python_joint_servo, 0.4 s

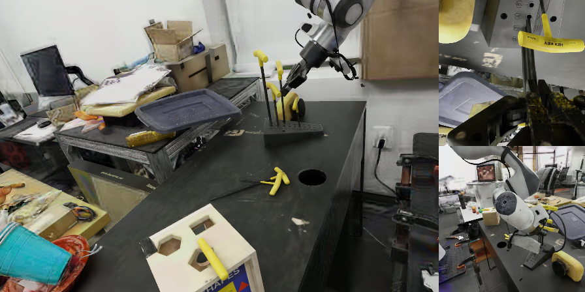R joints -17 21 -20 -126 87 136 -132, 542 -274 159, 64 29 -71, -40 92 1, 8. Camera 231 539 463, 54 -70 -47, -84 -50 -22
arm.servo_j([-0.301, 0.372, -0.346, -2.197, 1.511, 2.367, -2.304])
arm.gripper.move(0.008)

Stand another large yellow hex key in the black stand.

arm.servo_j([-0.291, 0.377, -0.341, -2.202, 1.523, 2.393, -2.311])
arm.gripper.move(0.000)
